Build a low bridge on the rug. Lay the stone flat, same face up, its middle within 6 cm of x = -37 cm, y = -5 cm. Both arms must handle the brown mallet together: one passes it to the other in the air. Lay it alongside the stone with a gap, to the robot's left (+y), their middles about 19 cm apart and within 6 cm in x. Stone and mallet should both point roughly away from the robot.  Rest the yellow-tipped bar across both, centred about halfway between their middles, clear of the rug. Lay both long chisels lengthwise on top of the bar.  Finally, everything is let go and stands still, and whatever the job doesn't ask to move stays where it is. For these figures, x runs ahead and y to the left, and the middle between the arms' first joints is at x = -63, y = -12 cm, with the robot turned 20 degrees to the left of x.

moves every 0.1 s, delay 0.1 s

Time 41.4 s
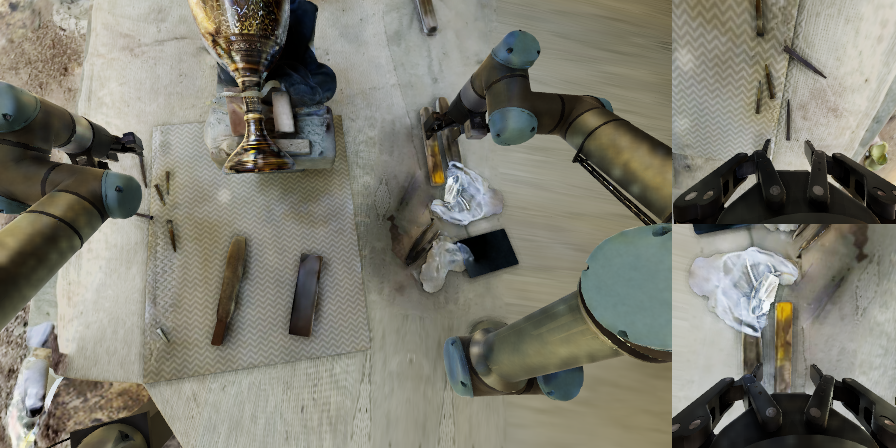C576 R596687351497600498400497491076 L391687328502598521404508474056

R501518499501501499483
R500518499
R500512499
R500512499500500500495
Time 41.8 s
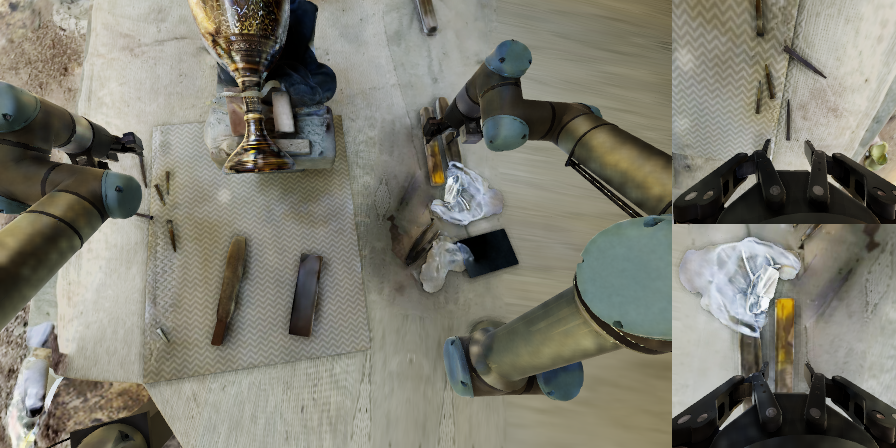C576 R596692351498600499400498492058 L391687328502598521404508474056

R500513498500501500495
R500517498500501500495
R500517499
R500514499
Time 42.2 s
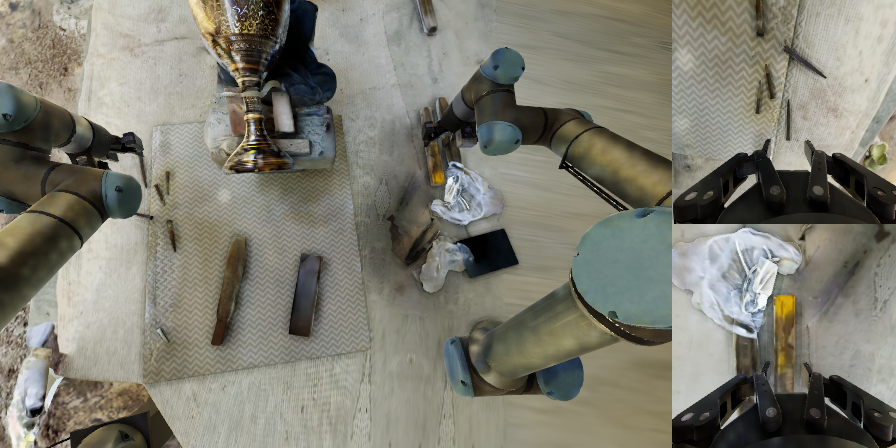C576 R596697351498600499400498493053 L391687328502598521404508474056

R500511499
R500508499
R500507499
R500504499500500500460
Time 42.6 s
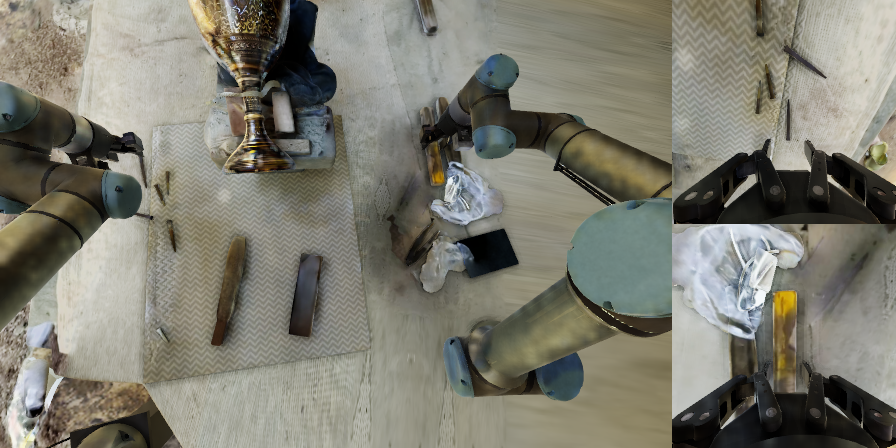C576 R596700351498600499400498493053 L391687328502598521404508474056

R500502499500500500460
R500501499500500500460
R500501499500500500461
R500501499500500500461
